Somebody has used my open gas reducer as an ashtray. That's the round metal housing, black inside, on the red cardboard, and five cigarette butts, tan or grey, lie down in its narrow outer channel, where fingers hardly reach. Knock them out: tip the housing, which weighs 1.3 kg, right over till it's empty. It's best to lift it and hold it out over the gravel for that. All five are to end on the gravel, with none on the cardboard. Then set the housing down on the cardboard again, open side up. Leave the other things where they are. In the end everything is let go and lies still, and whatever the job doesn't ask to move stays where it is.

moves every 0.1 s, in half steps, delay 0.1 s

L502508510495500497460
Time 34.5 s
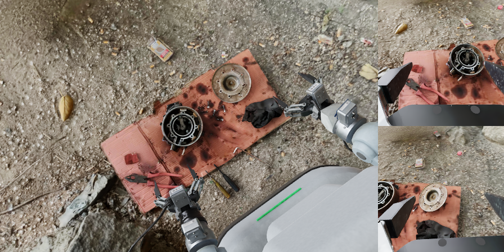C584 R564761311443556560572499570102e669686208 L482763247464559572589498546097e546688117

L505518519491502496460
L506526542486502493461e457548527
L511540551479502489480e445568545
L510530549484504492491
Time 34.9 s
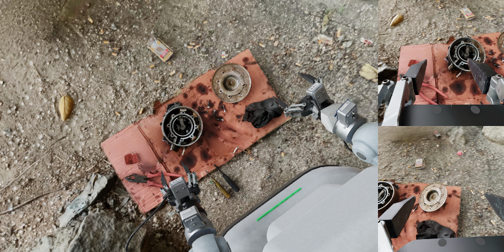C584 R564761311443556560572499570102e669686208 L484769252468569565589499546056e542694122

L511530551485502491500
L515542552479502489500
L516538556481502488500e336546547
L515538554479504491500e258524554
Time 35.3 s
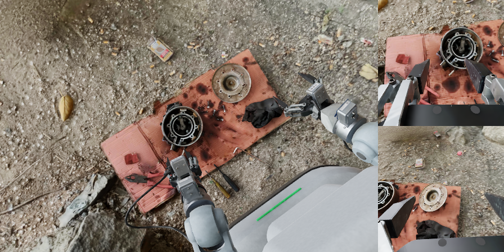C584 R564761311443556560572499570102e669686208 L487776262474578556589496546054e527705135

L518550549473506492500e270516586
L519546551473506492500e333516608
L515542552476504496500
L521544552476502494500
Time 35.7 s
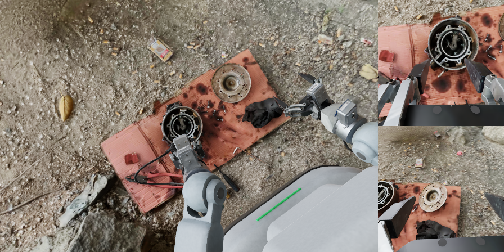C584 R564761311443556560572499570102e669686208 L492787272482590539589498545054e492709154

L520542549478502493500e433508620
L515538550476500496500e448504622
L517540545476500496500
L517534545481500497500
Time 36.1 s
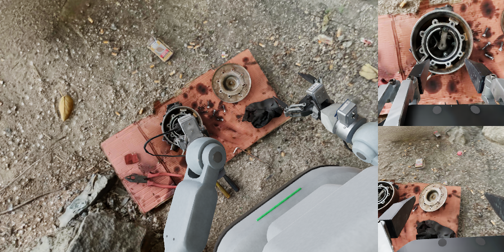C584 R564761311443556560572499570102e669686208 L498794282487596524589501545054e483711175

L506528523485500500500e481494573
L505520519488500501500e479490563
L506518517488500501500
L509516518489500499500
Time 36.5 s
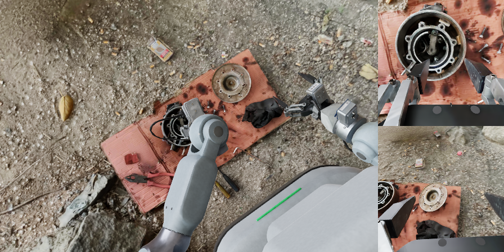C584 R564761311443556560572499570102e669686208 L500798286488598516589504545054e481710189

L507516513491500498500e485486547
L502512510492500500500e474478544
L499508511494500501500
L500510510494500501500
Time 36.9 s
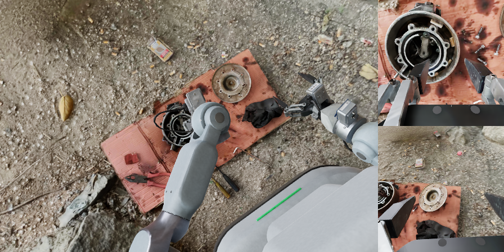C584 R564761311443556560572499570102e669686208 L501800288489599512589505545054e479708196

L506512507494500500500e485482539
L504508507e475474541
L493502506
L496502499
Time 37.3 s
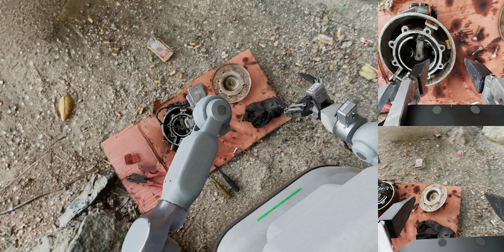C584 R564761311443556560572499570102e669686208 L502801289489599509589506545054e477706202

hold
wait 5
L498512500498500500500
L498524499498502500500
L498530499e484484520
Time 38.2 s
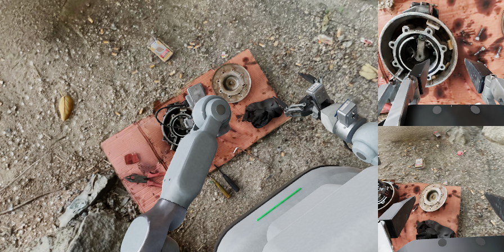C584 R564761311443556560572499570102e669686208 L502805289489599508589506545054e476705203

L498528499e479478524
L492522500
L496516499
L500512500e486482518
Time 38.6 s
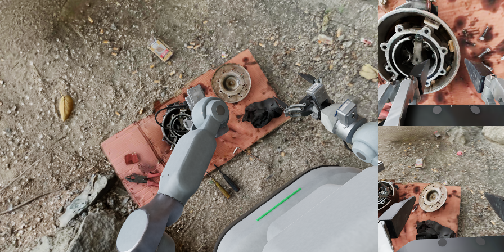C584 R564761311443556560572499570102e669686208 L502809289489599508589506545054e474702207

L500512502e481478523
L493512504
L494516501
L499514502
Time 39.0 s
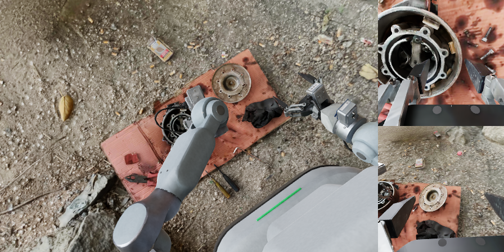C584 R564761311443556560572499570102e669686208 L501812289489599508589506544054e472700210

L500506502e491488515
L500502500e491488513
hold
hold
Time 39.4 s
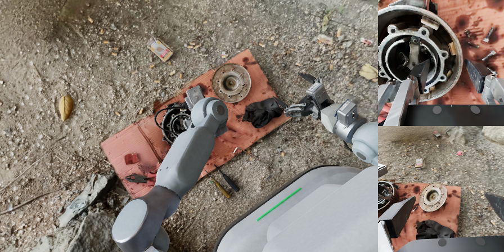C584 R564761311443556560572499570102e669686208 L501812289489599508589507544054e472699211

hold
hold
L500500500500502500460
L500500500500502500460
L500498500500500500460
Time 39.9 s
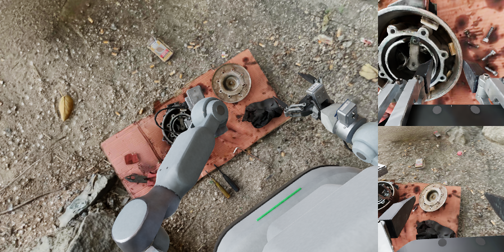C584 R564761311443556560572499570102e669686208 L501812289489599508590506544040e471699212

L500498500500500500461e487484514
L500498500500500500461e486480518
L498498500500502500461
L498496500501500498490
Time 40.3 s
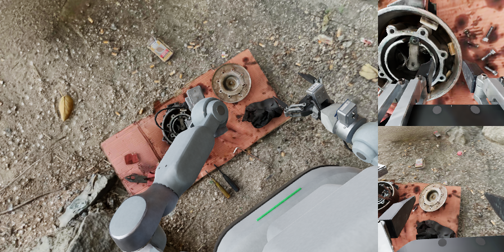C584 R564761311443556560572499570102e669686208 L501812289489599508590506543040e470697212

L498494500503500495490
L496488501506500490490
L494482500508502484490e458464488
L491476498511502477490e445452477
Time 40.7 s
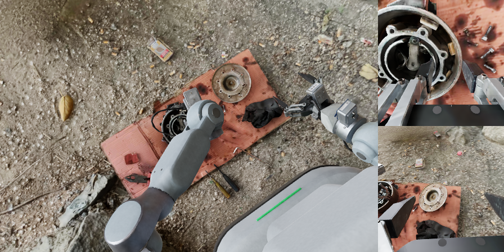C584 R564761311443556560572499570102e669686208 L500810288499599512590496543040e465694207

L487470499512502474490
L487468497514504472490
L485468498516504471490
L482466500516502471490
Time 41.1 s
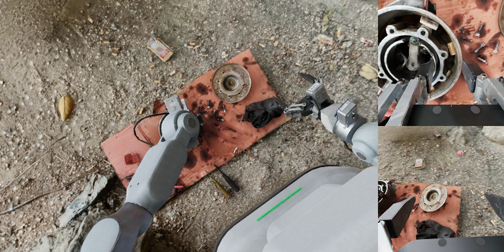C584 R564761311443556560572499570102e669686208 L498806286516597520589477539040e457687200

L482464500515502469490e460448471
L480458503517502469490e460444479
L474454504517502471490
L476460504513500478490
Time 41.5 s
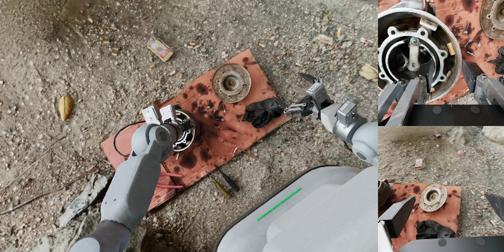C584 R564761311443556560572499570102e669686208 L495800284537588528583455533040e451680193

L482466509510498483490
L495476514507500488490e486474510
L502482518505500495490e490478517
L500484518
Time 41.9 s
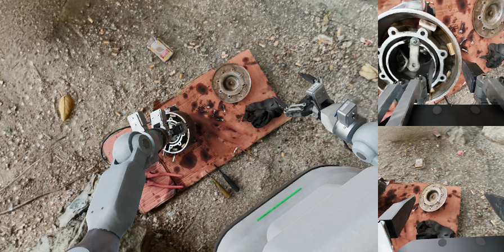C584 R564761311443556560572499570102e669686208 L492798282542586530580449531040e448676191

L505484519505498497490
L507482519505498495490
L507484519505498495490
L501488514
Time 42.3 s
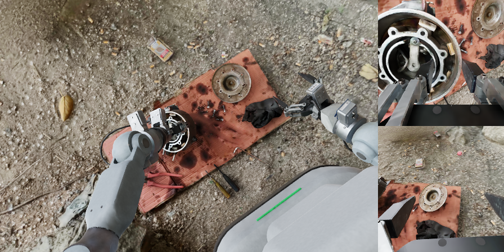C584 R564761311443556560572499570102e669686208 L492797284543584531579448531040e448675191

L502494508
L503496503
L502498501
hold
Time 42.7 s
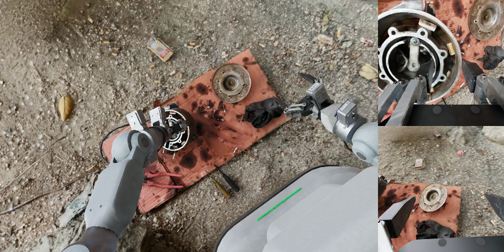C584 R564761311443556560572499570102e669686208 L492796284544584532579447531040e448675192

hold
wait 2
L497496505500496498490
L494494508499494496490
L481488515502488493490
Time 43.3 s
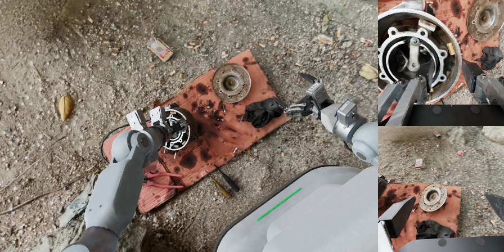C584 R564761311443556560572499570102e669686208 L492795286545583533577445533040e447674192

L472482521503482489490e493484504
L465474531504476483490e492482502
L455474534506474482490
L446472538506470482490
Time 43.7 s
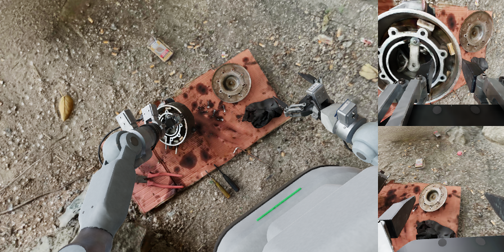C584 R564761311443556560572499570102e669686208 L487790291549576543565436541040e447673191

L444470539506468482490
L449468542508468482490
L449466544508468484490
L465480525504480491490e496492501
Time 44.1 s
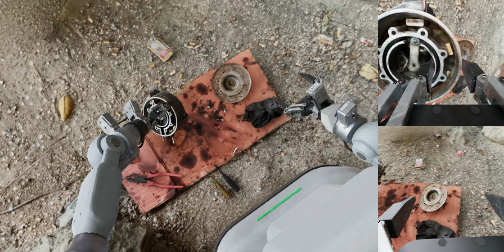C584 R564761311443556560572499570102e669686208 L476784300546568558544426551040e447673189

L463480526504482493490e497490503
L457474533505476488490
L463474532506480490490
L457476533507478494490
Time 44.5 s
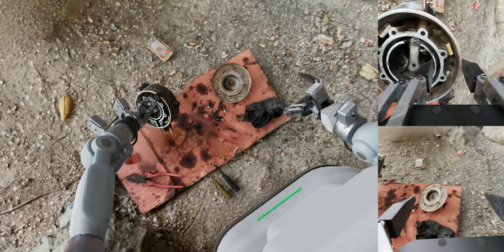C584 R564761311443556560572499570102e669686208 L470780305542564565534423554040e446673188

L452476539507472494490
L463478532507478494490
L463474532509478496490
L456474538509472496490
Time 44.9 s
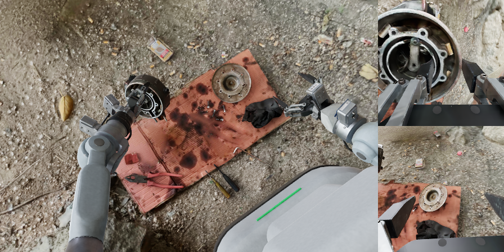C584 R564761311443556560572499570102e669686208 L461776313530559575520419555040e447674187

L462478530508480498490
L461474532510480498490
L453472536512472497490
L462474530510478500490e513526484
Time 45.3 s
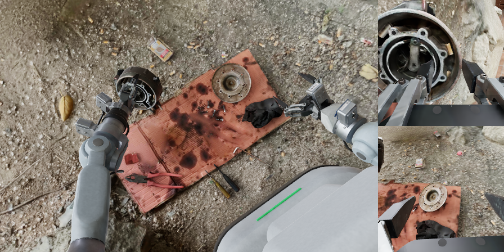C584 R564761311443556560572499570102e669686208 L452773318518555582511416554040e448676186

L467470533512482499490e517530485
L458468537514476499490
L460472531512480499490
L457466533512480499490
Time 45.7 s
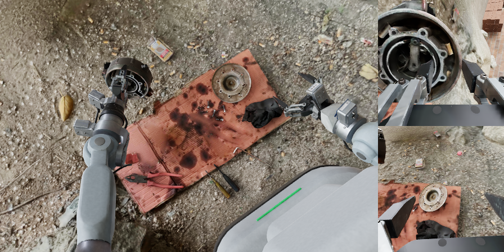C584 R564761311443556560572499570102e669686208 L444768324504548587502412548040e451681184

L450468539514474499490e523536501
L457470533513480501490e524538498
L454468532513478501490
L442470533515474500490
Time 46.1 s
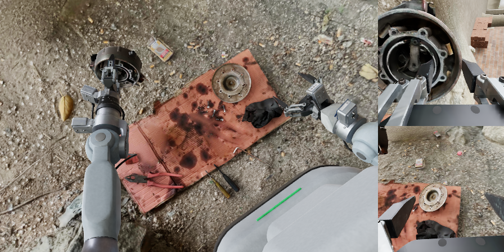C584 R564761311443556560572499570102e669686208 L436764330491543590496410542040e454686185

L454470530513480501490
L454464530516480504490e528534512
L444460532519474503490e536544514
L457466525515480502490
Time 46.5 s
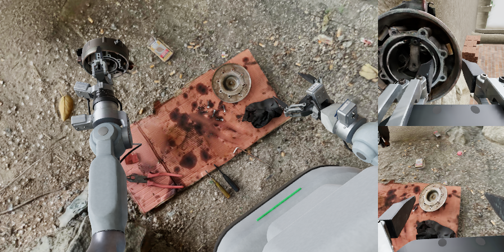C584 R564761311443556560572499570102e669686208 L426759336475534591490406532040e458691188

L459460516516482508490
L454452514523478511490
L455442511528478514490
L462440505529482516490e538536513
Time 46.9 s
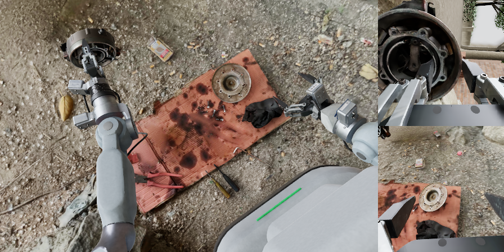C584 R564761311443556560572499570102e669686208 L418752338460519590492402518040e464697191

L467442498530484519490e541538515
L466444494531482517490
L469440493532484519490
L474436494532486521490
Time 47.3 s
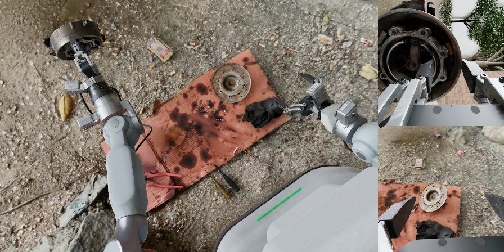C584 R564761311443556560572499570102e669686208 L411740337447492585504400494040e471703196

L477430491532488521490
L477428489532490519490
L479416489532496521490
L481408488533498525490
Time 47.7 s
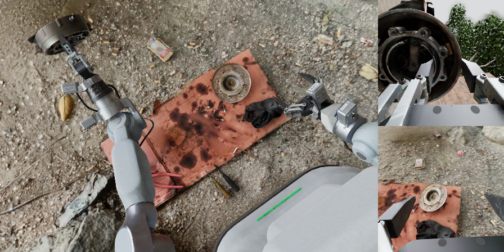C584 R564761311443556560572499570102e669686208 L408730335445471578515404475040e475705203

L486404485531500525490
L488406484531502525490
L494398483531502525490e507484552
L498392484531500525490
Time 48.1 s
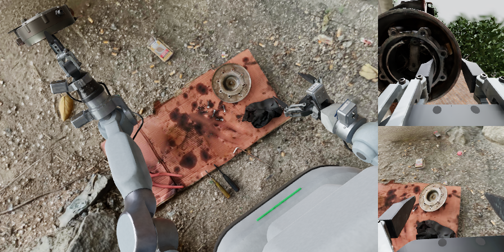C584 R564761311443556560572499570102e669686208 L406712332452447569530415456040e477703211

L501388479530500521490
L505388480528500522490
L510404483523502517490
L512418489518502514490
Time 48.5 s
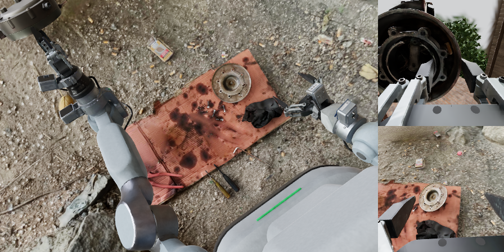C584 R564761311443556560572499570102e669686208 L406693327459429557540430441040e476700217

L513444493511502510490
L509458496508502508490
L508474500505502505490e503500505
L507484502e505502505
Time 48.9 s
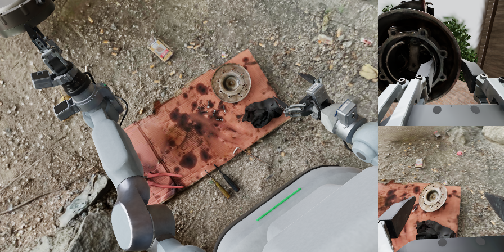C584 R564761311443556560572499570102e669686208 L407686326462424553543435438040e475699217

L504490501
L506494500
L509494502
L507492502
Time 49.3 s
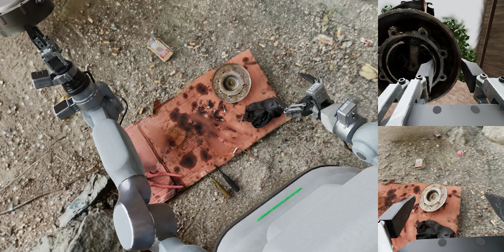C584 R564761311443556560572499570102e669686208 L407686326462424553543435438040e476699217

L504492501
L502492501
L502494500
L502496500
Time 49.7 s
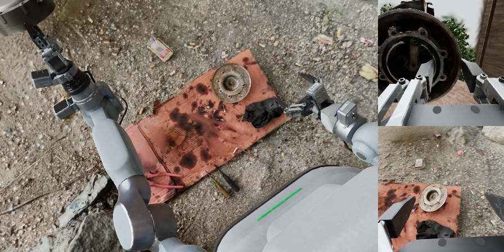C584 R564761311443556560572499570102e669686208 L407685326463424553543435437040e476699217

hold
hold
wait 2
L502486500503500503490
L501470498505500505490
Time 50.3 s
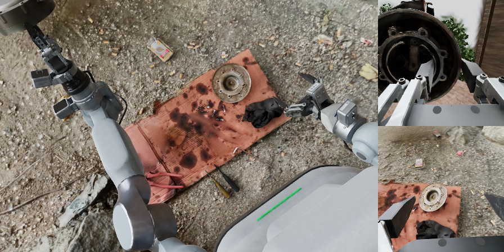C584 R564761311443556560572499570102e669686208 L408684326463423553543436437040e475699217

L503432495512500507490
L504402493517500510490
L506380490520500514490
L508376490522500513490
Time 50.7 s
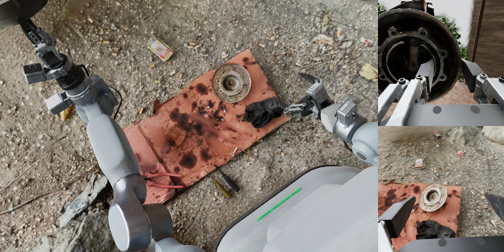C584 R564761311443556560572499570102e669686208 L409668325469416545547445431040e473697218

L508380490522500513490e494484518
L508382490520500514490e498482525
L501388487521500511490
L499392486519500510490
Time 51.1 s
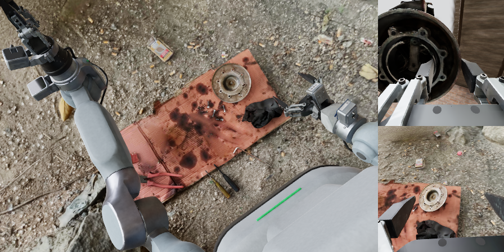C584 R564761311443556560572499570102e669686208 L411645322478408532552461424040e471693221

L494468501504500501490
L490540511490500494490
L483588516483498488490
L493520506495498497490e515512502
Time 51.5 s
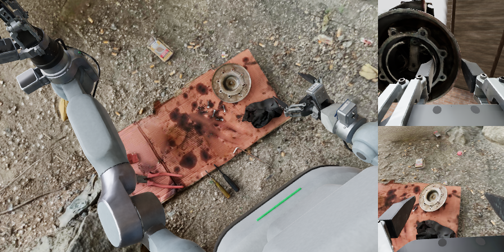C584 R564761311443556560572499570102e669686208 L410646323478409534552459425040e470691223

L506434490512500507490e503490520
L500456492511500501490
L490522502497498495490
L485580516484500487490
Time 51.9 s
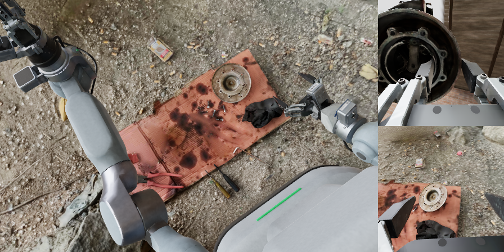C584 R564761311443556560572499570102e669686208 L411639322480407530553464423040e472692224

L487568514487500489490
L500480498504500501490
L508414490515500511490
L508424490513500509490
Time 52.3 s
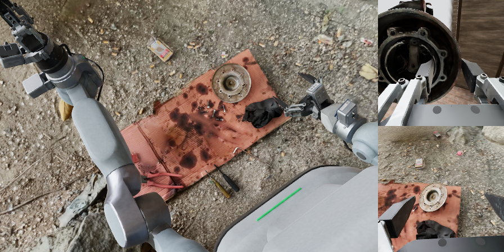C584 R564761311443556560572499570102e669686208 L410641322479407531552463423040e472693223

L501468498
L495508503e509506502
L493512504
L492508502
